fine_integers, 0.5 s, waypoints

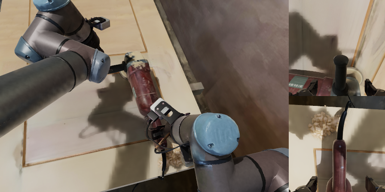R 292 -192 143, 42 2 -91, -6 100 0, 88. L 584 -52 155, 6 -42 -91, 99 15 -1, 88. Camera 79 6 753, 48 -23 -85, -25 -96 12
29154,-19203,14282,-773,27014,180,8760,58432,-5208,15451,18133,21129,-4112,8760

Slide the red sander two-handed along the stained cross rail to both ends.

31116,-19201,10358,-769,26985,176,8260,58888,-7079,12055,18139,21131,-4111,8121
